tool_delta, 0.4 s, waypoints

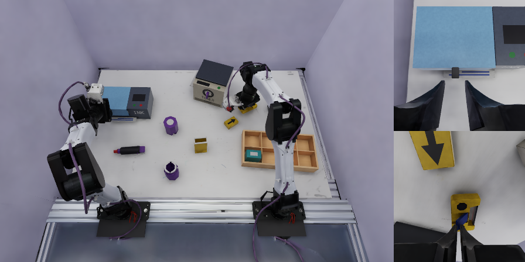R 245 907 622, -2 100 1, -47 -2 88, 7. L -401 845 543, 1 58 82, 100 1 -2, 35. Camera 957, -1 88 47, 100 1 0

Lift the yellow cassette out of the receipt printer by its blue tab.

R501496516504500501493 L500500500500500500501
